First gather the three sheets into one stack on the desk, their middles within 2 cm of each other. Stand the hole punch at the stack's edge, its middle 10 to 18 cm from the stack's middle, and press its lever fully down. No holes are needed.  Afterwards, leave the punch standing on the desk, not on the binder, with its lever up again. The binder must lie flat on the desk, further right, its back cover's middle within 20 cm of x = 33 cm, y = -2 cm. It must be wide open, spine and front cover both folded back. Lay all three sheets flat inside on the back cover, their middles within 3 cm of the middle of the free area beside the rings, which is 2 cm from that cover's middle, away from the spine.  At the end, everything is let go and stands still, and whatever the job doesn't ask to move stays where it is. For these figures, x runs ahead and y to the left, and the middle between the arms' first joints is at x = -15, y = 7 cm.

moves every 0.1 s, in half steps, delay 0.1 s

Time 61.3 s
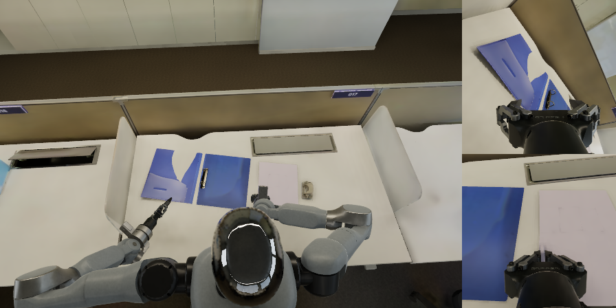C559 R537832391505581558600500492009e619748325 L423806371533539586556419515101e366703261

R500468494
R502452501
R500440513
R500460513
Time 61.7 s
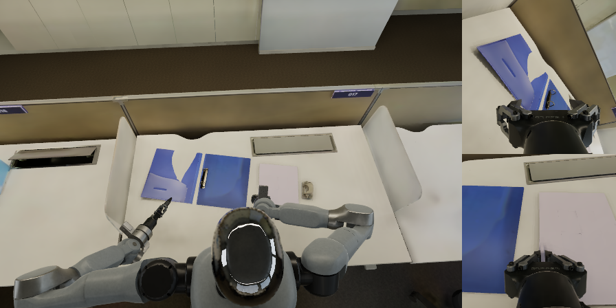C559 R537826388505583556600499492009e620746325 L423806371533539586556419515101e366703261

R498478512
R500490511
R500490511
R500490511
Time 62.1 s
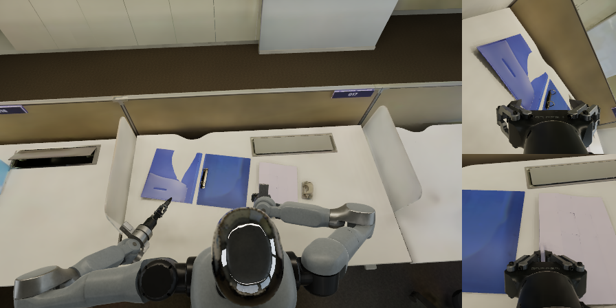C559 R537824388505583556600500492009e621745326 L423806371533539586556419515101e366703261

R500490511
R499492508
R501494504
R499496502
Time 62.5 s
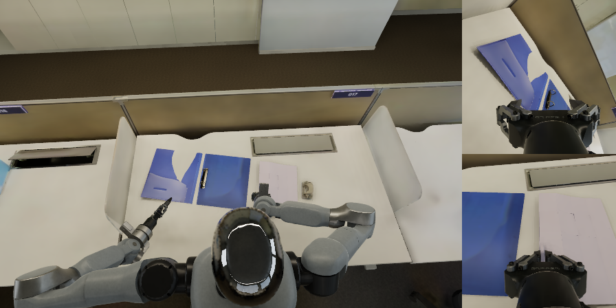C559 R537824389505582557600500492009e620745326 L423806371533539586556419515101e366703261

hold
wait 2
R470498506501500503492
R440498512501500504492
R436498513500500506492
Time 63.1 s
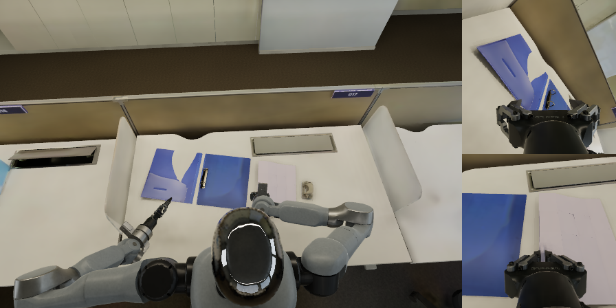C559 R531823391504582557600501492009e617747328 L423806371533539586556419515101e366703261

R439498514500502506492
R435498515500502506492
R425498513502502507492
R450500509
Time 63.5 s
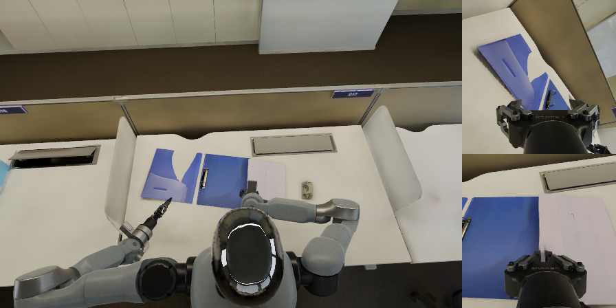C559 R520822393501582558599505491009e609751333 L423806371533539586556419515101e366703261

R450500509501502504492
R440500512500502506492
R425498513500500506492
R450500509
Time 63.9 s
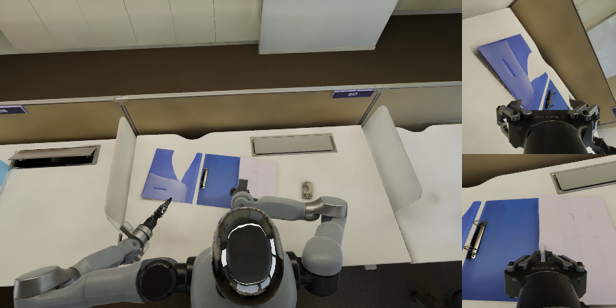C559 R508822395498581558599509490009e599754336 L423806371533539586556419515101e366703261

R449500511501502504492
R439500514500504506492
R427498514499502508492
R450500509
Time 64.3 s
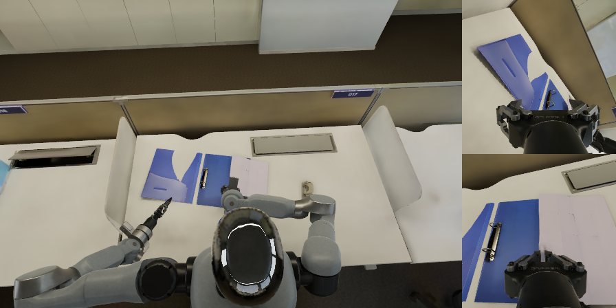C559 R494821398496581558599513489009e588757340 L423806371533539586556419515101e366703261

R450506509501500504492
R436512511501500504492
R426514511500500506492
R449512505
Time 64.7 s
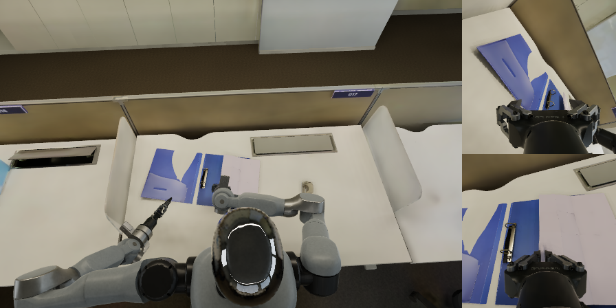C559 R482822400492581559598517489009e578759341 L423806371533539586556419515101e366703261

R454516504501502504492
R440522506501502504492e450502507
R444522503501500504492e452498508
R467528503
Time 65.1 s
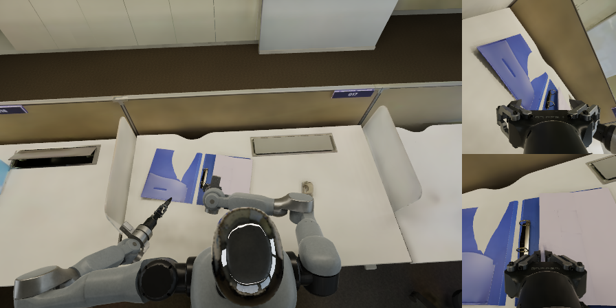C559 R472824401491580559597520488009e570760342 L423806371533539586556419515101e366703261

R482540502
R491528497498500499514
R498510495498500499514
R509466493500500500512
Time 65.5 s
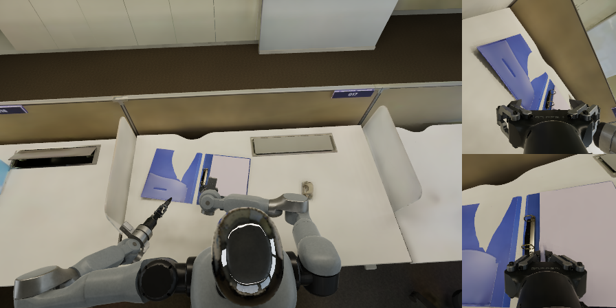C559 R469829402490580559597520488018e567759342 L423806371533539586556419515101e366703261

R520432486
R532426478499498502520
R544438467499498502520
R557450461499498502535
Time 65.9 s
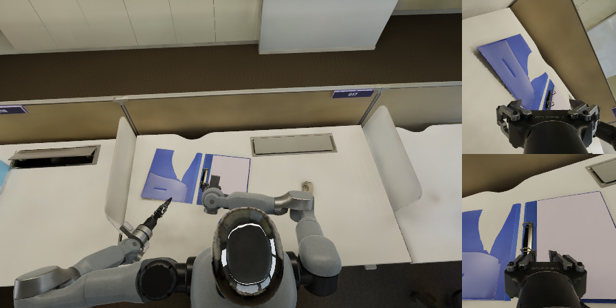C559 R476817398491580559597520488038e574757344 L423806371533539586556419515101e366703261

R558452457499498502525e566474507
R561454456500500500536e566468507
R561452456502498501524
R557458455499498502534
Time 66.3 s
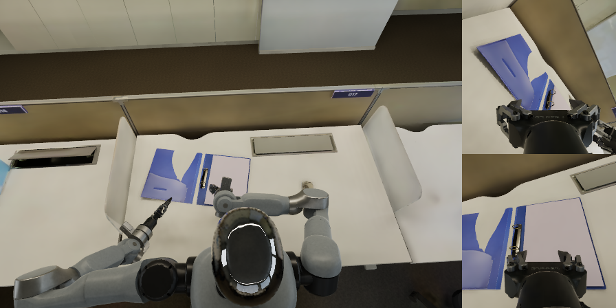C559 R489807390490580560597520489079e586750346 L423806371533539586556419515101e366703261

R556460457500500500523
R533472480503498499514e530430534
R512488496
R501504496
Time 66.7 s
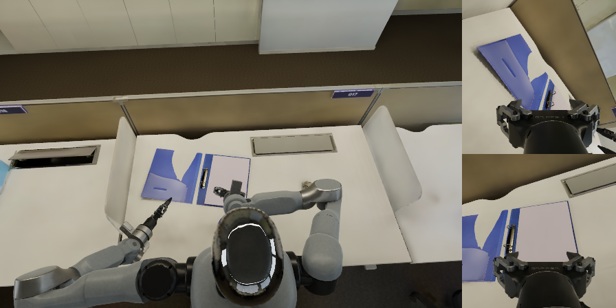C559 R496801385490580560597521488102e594741349 L423806371533539586556419515101e366703261

R499504496
R499504497
hold
hold
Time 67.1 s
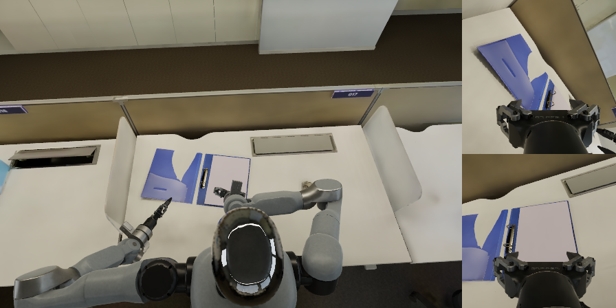C559 R496802385490580560597521489102e594741349 L423806371533539586556419515101e366703261

hold
hold
hold
hold
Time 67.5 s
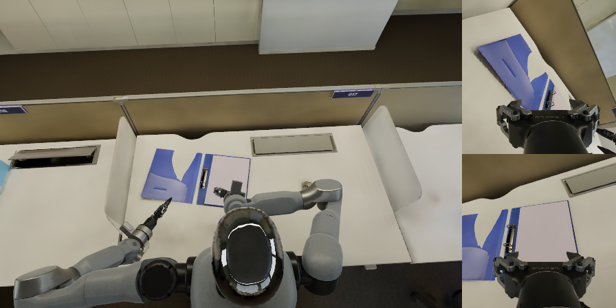C559 R496802385490580560597520489102e594741349 L423806371533539586556419515101e366703261

hold
hold
hold
hold
